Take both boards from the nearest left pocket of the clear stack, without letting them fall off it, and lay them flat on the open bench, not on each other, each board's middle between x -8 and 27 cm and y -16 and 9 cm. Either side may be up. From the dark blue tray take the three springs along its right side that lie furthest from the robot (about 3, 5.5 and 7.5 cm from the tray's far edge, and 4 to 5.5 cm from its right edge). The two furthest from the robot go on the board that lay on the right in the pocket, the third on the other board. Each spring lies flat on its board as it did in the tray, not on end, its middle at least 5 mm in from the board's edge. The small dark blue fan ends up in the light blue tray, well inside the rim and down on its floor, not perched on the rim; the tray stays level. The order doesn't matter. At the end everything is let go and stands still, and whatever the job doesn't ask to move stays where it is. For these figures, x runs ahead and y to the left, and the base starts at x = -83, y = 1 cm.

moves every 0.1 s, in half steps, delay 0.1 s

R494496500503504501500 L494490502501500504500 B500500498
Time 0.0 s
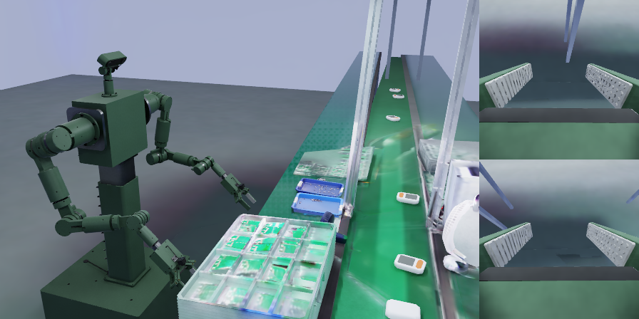C520 R466756589570567473464501407087e333710632 L521770792569567473465498406086e393713847 E500536

R485490501505508502500 L491480503503498509500
R473480501510518505500e496496484 L484462508504496516500
R461472499515526505500e502496482 L476446511506496521500
R451460499517530507500 L469426513509494531500
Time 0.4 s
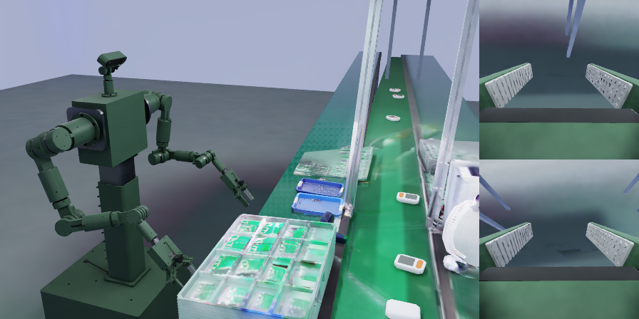C520 R460752589563571470451506413087e334710632 L517763794560577478468497405086e401712844 E500536

R441454502522536509500 L463410516511492536500
R441450502523540511500 L464400513511492536500
R437450502523542511500 L459398515510492539500
R441450502522540509500 L464396513509492537500
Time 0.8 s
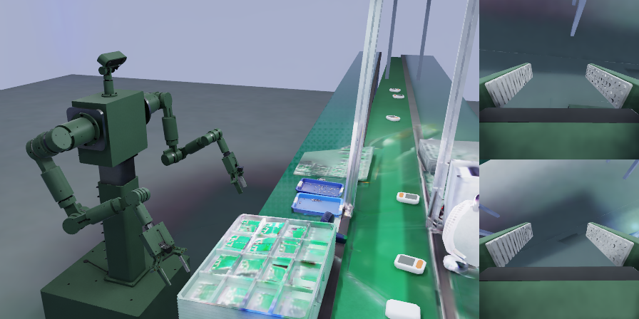C520 R445742589546582466426514434087e342709635 L506744799534594489475498403086e422706835 E500536

R437450504524540508500 L461396514510492539500
R439448503524540508500 L466408512509492535500
R439450503523540511500 L472422510509492531500
R439448503523540511500 L479442508506496521500
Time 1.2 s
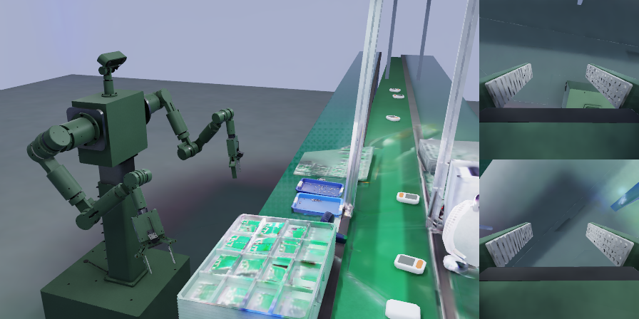C520 R428731590526592471407516467087e357703636 L496724802505600499481500402086e442692823 E500536

R441450502522540509500 L487458505503498514500
R441450500522540509500 L494480502503498508500
R439450501524540508500 L501494497
R439450501524540508500
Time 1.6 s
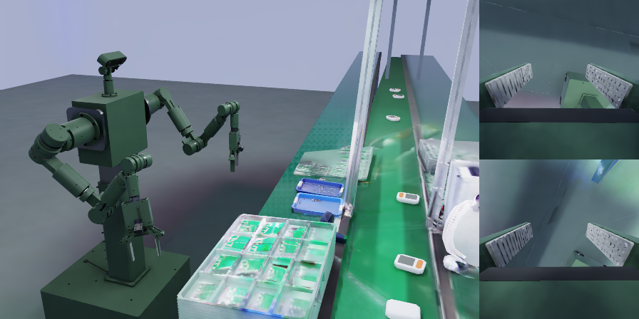C520 R415721590513597481401513497087e368696634 L495720803500600500482500402086e447687820 E500536

R441450500522540509500
R443452502521538510500
R448458502520534508500
R462470501515526505500
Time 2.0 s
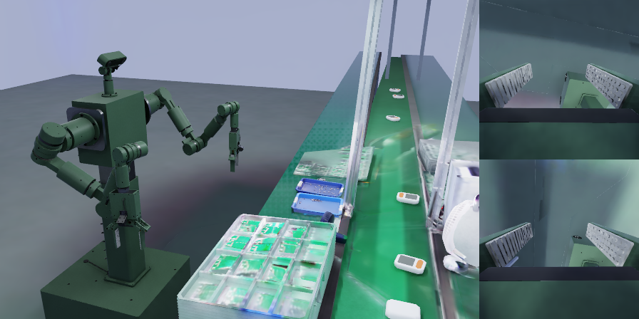C520 R401711591502600497404503529087e377687628 L495720803500600500482500402086e447686820 E500536

R474478499510518505500
R487488498505508502500
R497496499
hold
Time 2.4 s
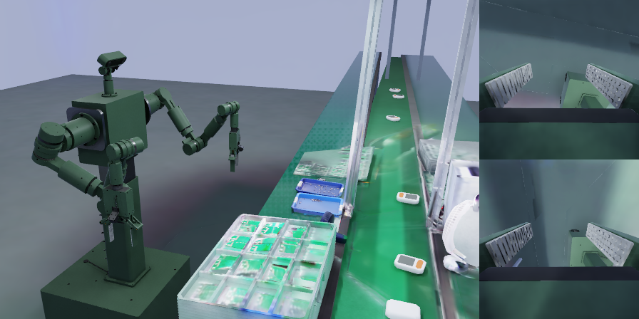C520 R398709591500600500406500534087e379683625 L495720803500600500482500402086e447686820 E500536

hold
R500486500e500486500 L500486500e498488501
R500472500e500472500 L500472500e498474501
R502468499e495464504 L502468499e494464502
R500464500e495460504 L501464502e494460502
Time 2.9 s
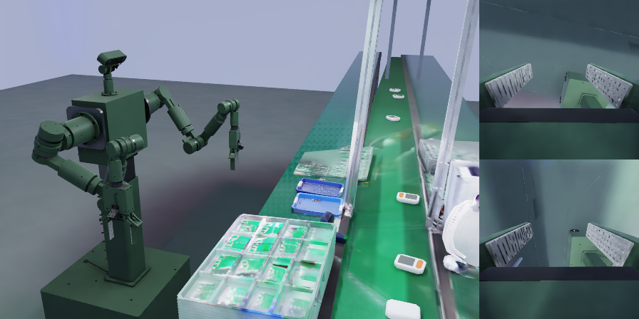C520 R399704591500600500406500534087e379679625 L495715803500600500482500402086e448682820 E500536

R499464503e498462501 L500464500e496464501
R500466500e492464503 L502468499e492462503
R500462500e494460502 L498464501e492460503
R500464500e499462503 L498464501e496462501
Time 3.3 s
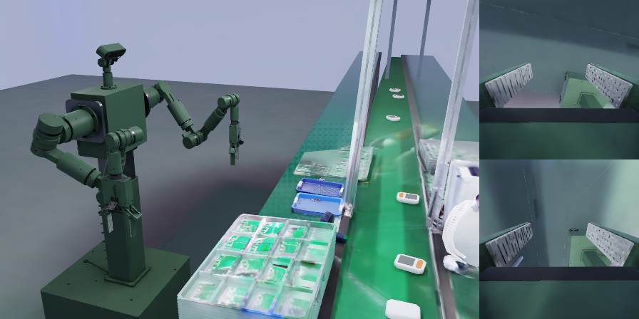C520 R398697591500600500406500534087e379673625 L495709803499600500482500402086e448676820 E500536

R502468499e493462505 L502466499e492462503
R500464500e492460503 L500464500e492458503
R498464501e496460501 L498464501e494462502
R498464501e500462500 L498464501e498464501
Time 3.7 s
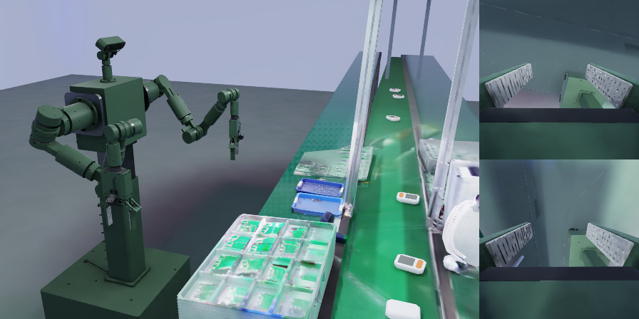C520 R398690591500600500406500534087e379665625 L495701803500600500482500402086e448668820 E500536

R502466499e496462501 L502466499e494462502
R500468500e496466501 L500470500e494466502
R500482500e498482501 L498484501e496484501
Re497494503 Le496494501
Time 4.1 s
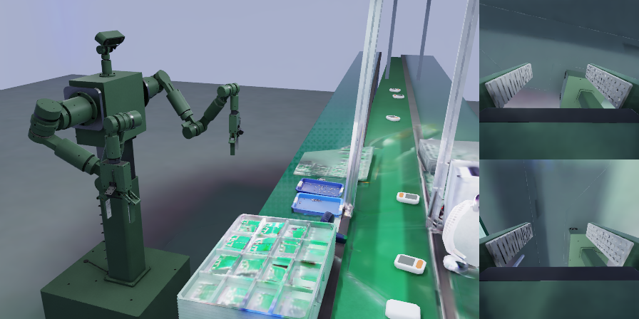C520 R398685591500600500406500534087e379661625 L495696803500600500482500402086e448664820 E500536

Re495496504 Le494496502
Re494496502 Le494496502
Re494496502 Le494496502
hold
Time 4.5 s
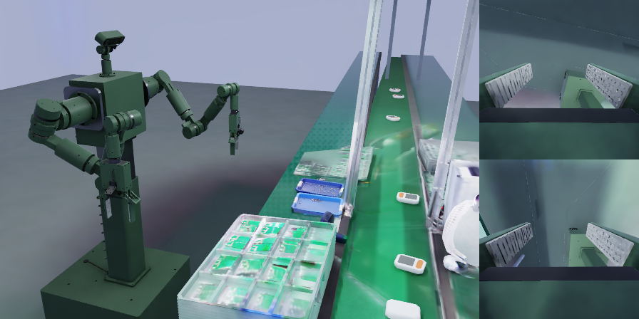C520 R399685591500600500406500534087e380661625 L495696803500600500482500402086e448664820 E500536

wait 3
B504502500
B509505500
B513508500
B516510500
B516510500
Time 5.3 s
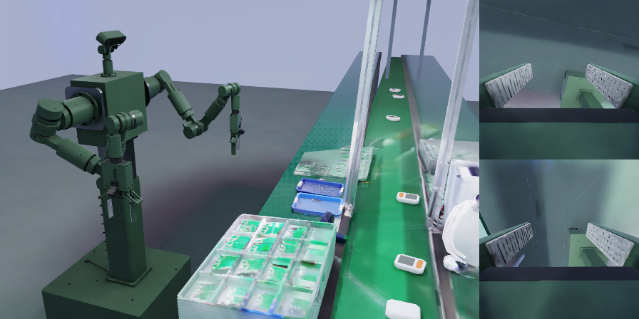C520 R401685591500600500406500534087e382661625 L497696803500600500482500402086e450664820 E500536

B516510500
B516510500
B517511500
B517511500
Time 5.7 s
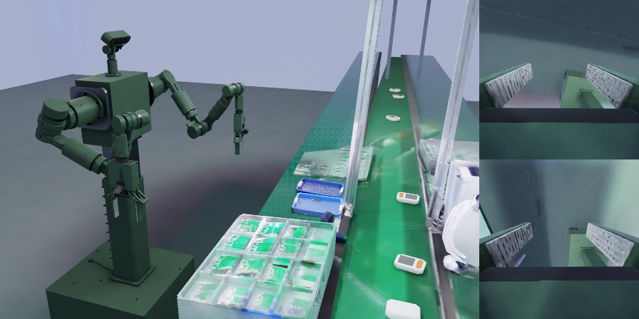C520 R407685592500600500406500534087e387661626 L503696804500600500482500402086e456664821 E500536

B517511500
B517511500
B517511500
B517510500
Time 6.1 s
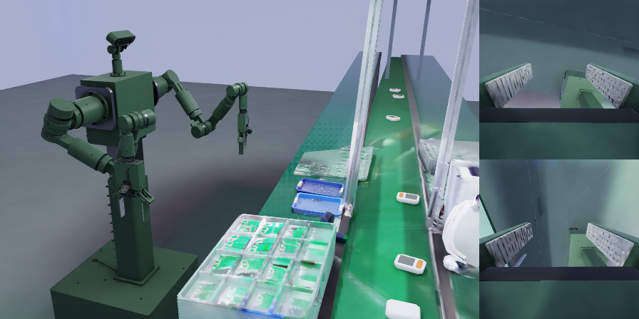C520 R411685593500600500406500534087e392661627 L507696805500600500482500402086e460664822 E500536

B517510500
B516510500
B516511500
B516511500
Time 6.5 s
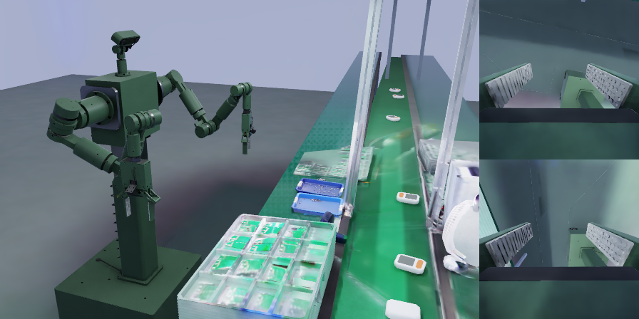C520 R416685594500600500406500534087e397661628 L512696806500600500482500402086e465664823 E500536

B517511500
B517511500
B517511500
B517511500
